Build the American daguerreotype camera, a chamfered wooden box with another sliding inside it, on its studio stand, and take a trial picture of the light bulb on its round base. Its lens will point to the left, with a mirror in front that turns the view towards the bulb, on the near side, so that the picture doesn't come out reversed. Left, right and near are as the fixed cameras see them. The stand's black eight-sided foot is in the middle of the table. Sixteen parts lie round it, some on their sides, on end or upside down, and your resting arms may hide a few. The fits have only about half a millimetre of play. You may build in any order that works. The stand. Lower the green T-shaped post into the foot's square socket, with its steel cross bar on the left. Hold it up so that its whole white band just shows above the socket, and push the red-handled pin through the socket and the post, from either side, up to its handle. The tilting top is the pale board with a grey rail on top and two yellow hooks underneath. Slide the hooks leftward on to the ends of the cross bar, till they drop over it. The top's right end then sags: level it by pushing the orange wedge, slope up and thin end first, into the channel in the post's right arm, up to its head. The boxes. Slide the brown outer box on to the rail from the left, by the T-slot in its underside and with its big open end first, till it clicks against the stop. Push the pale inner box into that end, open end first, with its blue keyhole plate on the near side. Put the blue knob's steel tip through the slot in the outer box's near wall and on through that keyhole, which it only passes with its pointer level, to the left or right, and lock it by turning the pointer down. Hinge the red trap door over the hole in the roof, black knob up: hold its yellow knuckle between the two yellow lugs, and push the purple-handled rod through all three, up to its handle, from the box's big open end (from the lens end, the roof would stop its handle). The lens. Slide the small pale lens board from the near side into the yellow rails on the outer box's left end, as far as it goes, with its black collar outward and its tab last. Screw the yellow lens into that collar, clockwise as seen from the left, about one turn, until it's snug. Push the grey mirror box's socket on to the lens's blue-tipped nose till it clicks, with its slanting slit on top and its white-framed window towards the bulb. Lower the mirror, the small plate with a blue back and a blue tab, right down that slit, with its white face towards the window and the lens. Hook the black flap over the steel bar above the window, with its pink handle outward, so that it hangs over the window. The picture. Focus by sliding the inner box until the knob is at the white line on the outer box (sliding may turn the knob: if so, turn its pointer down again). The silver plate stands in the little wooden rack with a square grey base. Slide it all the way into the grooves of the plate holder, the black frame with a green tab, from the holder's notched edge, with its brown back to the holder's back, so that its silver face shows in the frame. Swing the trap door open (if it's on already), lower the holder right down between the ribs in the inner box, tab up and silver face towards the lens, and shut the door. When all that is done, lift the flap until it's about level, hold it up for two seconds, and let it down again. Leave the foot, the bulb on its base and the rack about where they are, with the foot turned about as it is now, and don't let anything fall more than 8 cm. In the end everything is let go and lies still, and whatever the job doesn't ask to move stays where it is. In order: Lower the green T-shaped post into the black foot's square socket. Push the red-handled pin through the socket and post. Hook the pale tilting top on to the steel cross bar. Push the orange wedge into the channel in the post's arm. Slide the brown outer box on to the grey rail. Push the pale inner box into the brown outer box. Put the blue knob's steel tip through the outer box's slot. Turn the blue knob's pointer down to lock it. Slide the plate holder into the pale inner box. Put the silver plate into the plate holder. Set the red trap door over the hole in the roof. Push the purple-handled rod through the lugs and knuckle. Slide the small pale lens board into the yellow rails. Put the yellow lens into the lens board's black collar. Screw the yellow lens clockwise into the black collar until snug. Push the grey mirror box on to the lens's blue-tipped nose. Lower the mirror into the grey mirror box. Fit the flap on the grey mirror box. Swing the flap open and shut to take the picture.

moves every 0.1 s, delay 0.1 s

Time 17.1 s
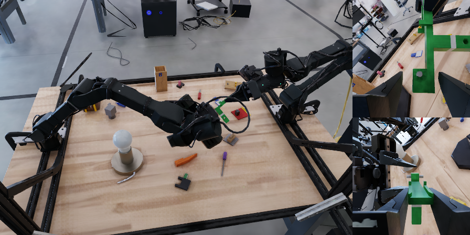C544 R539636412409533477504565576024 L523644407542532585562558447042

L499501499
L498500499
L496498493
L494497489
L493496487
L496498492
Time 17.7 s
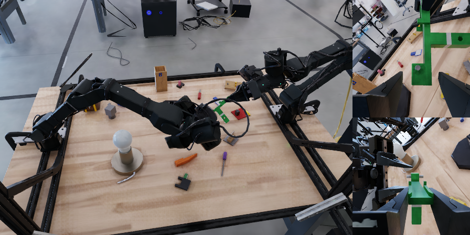C544 R539636412409533477504565576024 L521644403543532585562558447042

L496497492499500500500
L494496490498501500500
L492496488497501500500
R500500500 L494498490
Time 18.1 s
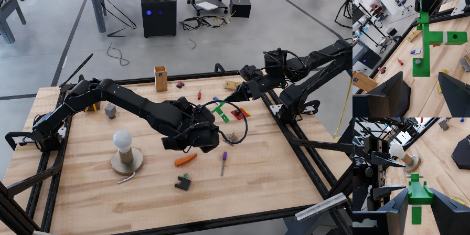C544 R539636412409533477504565576024 L519642399543533584561557445042

R501500499505500501490 L495499497493504500500
R501500499509499502490 L496501502488507499500
R501501498514498503490 L496501505486510497500
R501501499517498504490 L496502506486511496500
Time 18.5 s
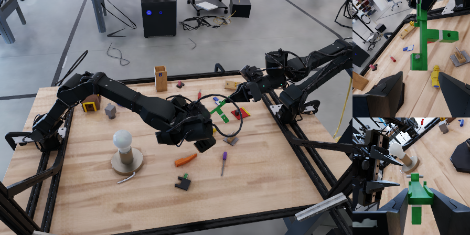C544 R539636411408533478501557582024 L517642399550544575558547434042

R502501498519498504490 L496502506488513495493
R502502499518498504490 L497502505490514495493
R501501499511499502490 L498502504494509496495
R501502499510499502490 L498501503496509496500
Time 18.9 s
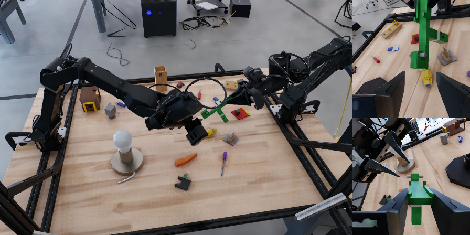C544 R540636411407532483495536593024 L516642402564550558549533419036

R501500499512499503490 L497501503496510495500
R501502499512499502490 L498501504496510495500
R501502499512499502490 L498501503498510495500
R501502499511499502490 L498501503499510494500
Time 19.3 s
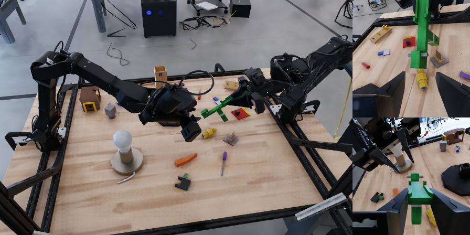C544 R540636410406531486493522597024 L515642403574548547540524412036

R501501499511498502490 L498502503499510494500
R500501499509499502490 L498501502499507496500
R501501499508499502490 L498501502500507496500
R501502499510499502490 L498501503501508494500
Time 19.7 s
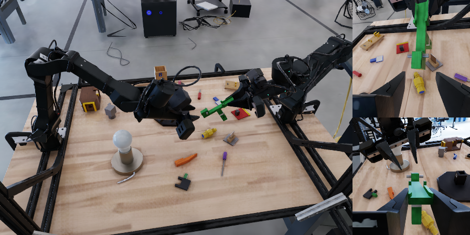C544 R540636410405530488490509599024 L514642404582543538532521408036

R501502500512499502490 L498501503501510493500
R501501499509499502490 L498500502501507495500
R501502499509499501490 L498500502502507495500
R501502499510498502490 L497500503502508494500
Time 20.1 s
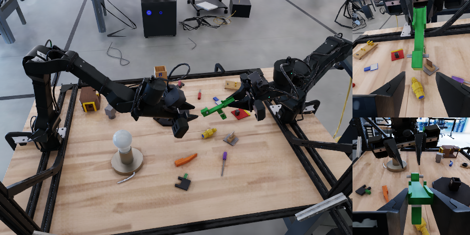C544 R541636409405528490488496599024 L514642406589535529524519405036

R501501499512498502490 L497502503502509493500
R501502499510499502490 L498501502502507494500
R500501499508499502490 L499501501503506495500
R500501500504500501490 L499502501502503498500
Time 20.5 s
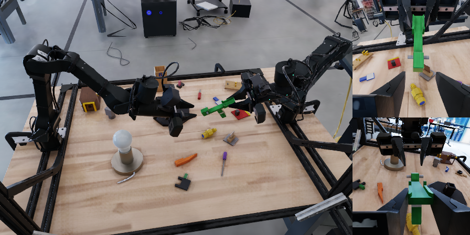C544 R541636409404527491486482597024 L514642407594527521516519403036

L499502500
hold
hold
hold
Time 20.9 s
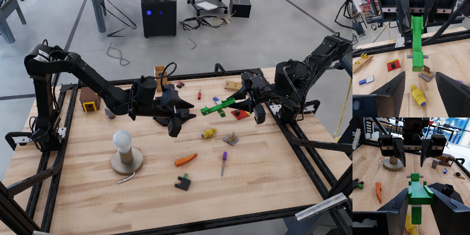C544 R541636409404526492486480597024 L513642407595526519514521403036

hold
L503501501
L507501501500501500500
L512501503
L513502503
L512502502
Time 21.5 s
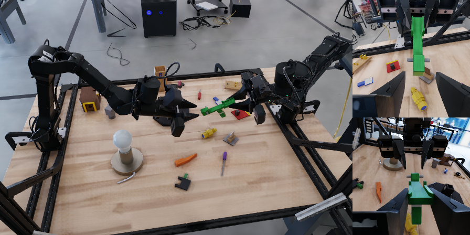C544 R541636409404526492486480597024 L517642407595526519514521403036

L508502501
L507502501
L506502501
L505502501
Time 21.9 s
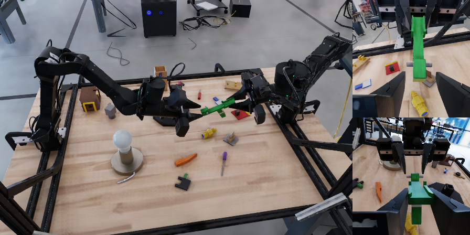C544 R541636409404526492486480597024 L520643408595526519514520403036

L505501501
L505501500
L504501501
L503501501500501500464
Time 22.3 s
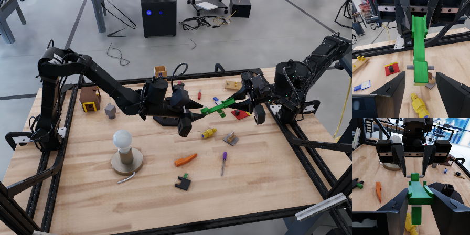C544 R541636409404526492486479597024 L522644409595526519514520403036

L503501500500501500464
L502500500500500499477
L502499500500500499485
L501500500500500500485
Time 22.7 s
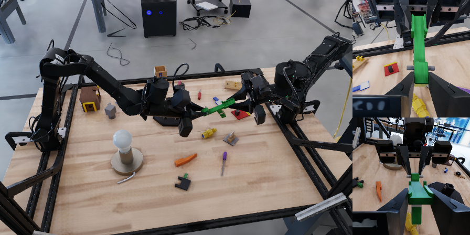C544 R541637409404527492486479597024 L522645409595526518513521403016

L501499500500500500485
L501498500
L501497500
hold
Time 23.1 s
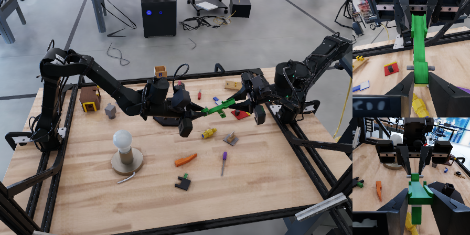C544 R541637409404527492486479597024 L522645409595526518513521403016

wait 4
R500499500500500500520
R500499500500500500520
R500499500500500500517
hold
hold
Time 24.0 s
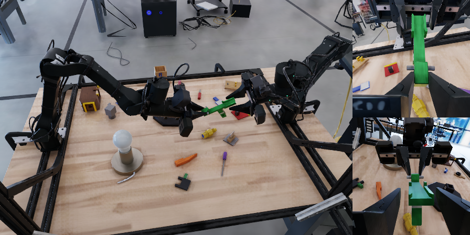C544 R541636409404527492486479597042 L523644409595526518513521403016

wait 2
R501499500
R502499500
R506499501
R509498500
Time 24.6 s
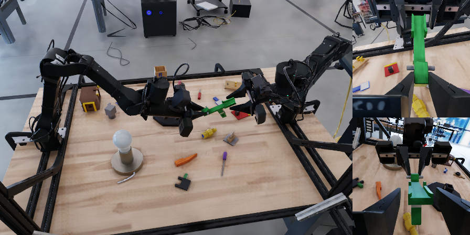C544 R542636409404526492486479597042 L523644409595526518513521403016

R510498501
R508498501
R508498500
R508499501
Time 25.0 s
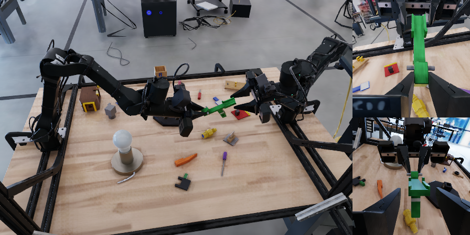C544 R545635409404526492486479597042 L523644409595526518513521403016

R507498501
R506500500
R505499500
R505499500
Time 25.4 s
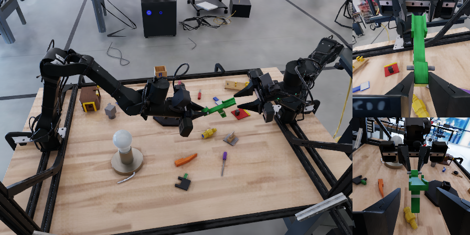C544 R548634409404526492486479597042 L523644409595526518513521403016

R505498501
R505499500
R505499500
R505499500
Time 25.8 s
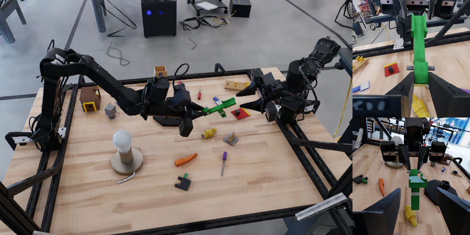C544 R550634410404526492486479597042 L523644409595526518513521403016

R503500500
R503500501
R504499501
R505499500
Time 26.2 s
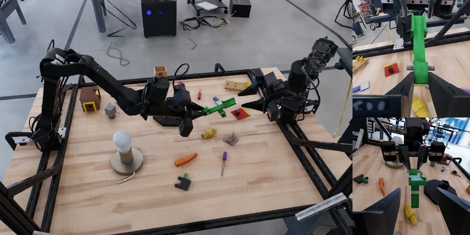C544 R552633410404526492486479597042 L523644409595526518513521403016

R505499500
R504499500
hold
hold
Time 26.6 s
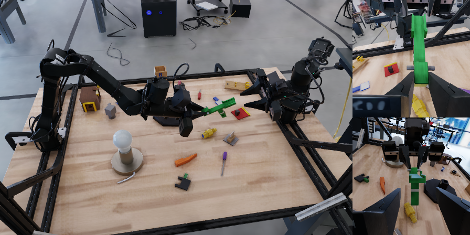C544 R553633410404526492486479597042 L523644409595526518513521403016

hold
hold
L494500506499501502490
L487500511498501505490
L479499518497501508490
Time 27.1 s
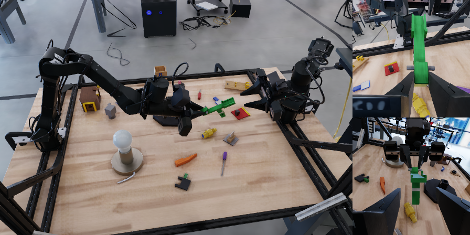C544 R553633410404526492486479597042 L520644411594529517511520403016

L474499523496501509490
L474499523496502509490
L474499523496502509490
L473498524496502510490
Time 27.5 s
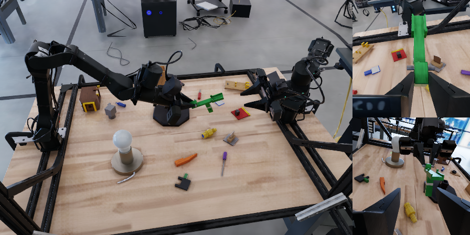C544 R553633410404526492486479597042 L511643419591539514509516402016

L473498523496502510490
L473498523496502510490
L473498524496502510490
L473497523496502509490
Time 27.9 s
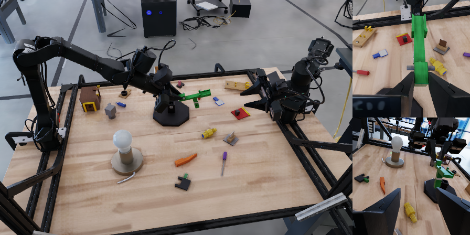C544 R553633410404526492486479597042 L501643429585553509504510401016

L473497524496502509490
L473496524496502509490
L474496523497502509490
L484498514498501506490
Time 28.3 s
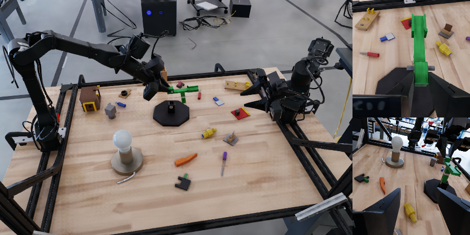C544 R553633410404526492486479597042 L490642438577564504501504400016

L487500511498501505490
L486501511498501505490
L485502513497501505490
L488501511498501504490
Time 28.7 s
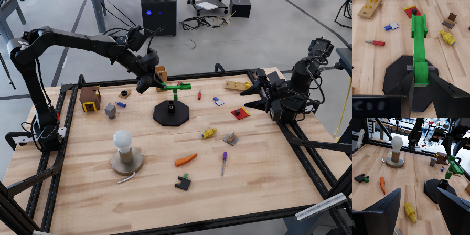C544 R553633410404526492486479597042 L483641444572569501500501400016

L493500507
L497504504
L499507502500500501490
L499508501
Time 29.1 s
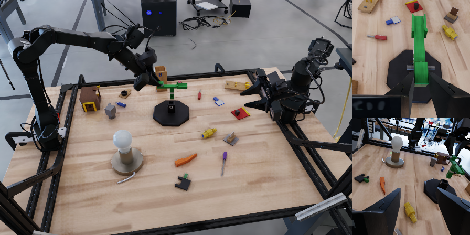C544 R553633410404526492486479597042 L481642446570571499499500400016

L498506501
L498505501
L499504501
L500503501
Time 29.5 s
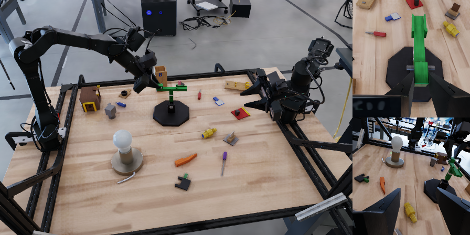C544 R553633410404526492486479597042 L480645446570572499499500400016

L500505500
L500505499
L500503499
hold
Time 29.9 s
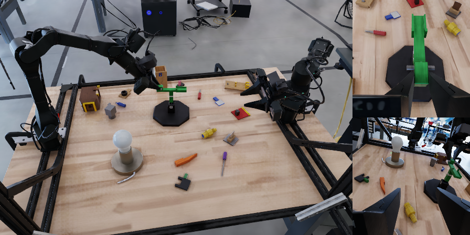C544 R553633410404526492486479597042 L480646446570572499499500400016

hold
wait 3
L500502499
L500503499
L500505500
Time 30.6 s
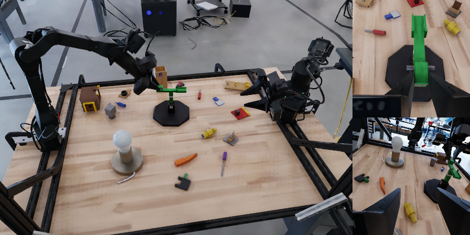C544 R553633410404526492486479597042 L480647446570572499499500400016

L500505500
L500503501
L501503501
L501505500
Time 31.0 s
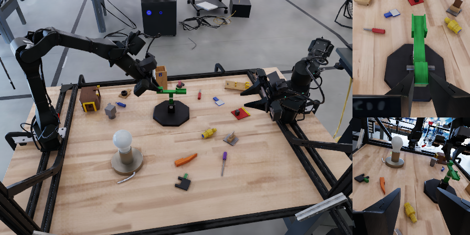C544 R553633410404526492486479597042 L480649446570572499499500400016

L500503499
L500503500
hold
hold
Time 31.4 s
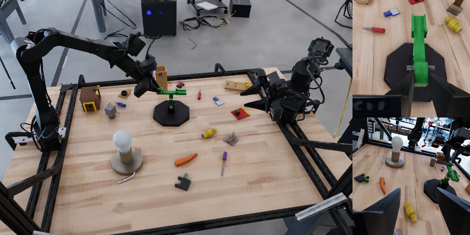C544 R553633410404526492486479597042 L480650446570572499499500400016

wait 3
L501501500
L500502500
L500506499
L500507500
L500508500
L500507500
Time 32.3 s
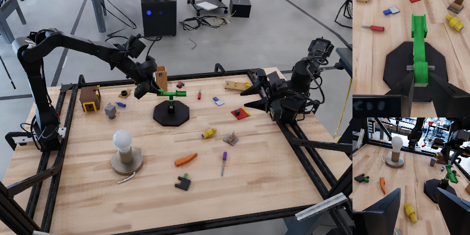C544 R553633410404526492486479597042 L480652446570572499499500400016

L500505500
L500505500500501500490
L500505500
L500505501
